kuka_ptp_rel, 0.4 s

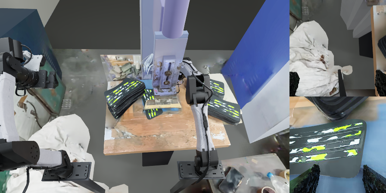R joints 6 154 132 -81 -53 -96, 450 -126 18, -22 78 -58, 97 16 -16, 55. L joints 13 77 99 -85 6 10, 274 359 300, 46 0 -89, 3 -100 1, 94. Camera -176 -43 853, 57 -1 -82, -1 -100 0

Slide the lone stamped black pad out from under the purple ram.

R: PTP_REL {A1 0.45, A2 -1.31, A3 -3.55, A4 5.00, A5 -1.32, A6 2.76}
R: GRIP(50.2)
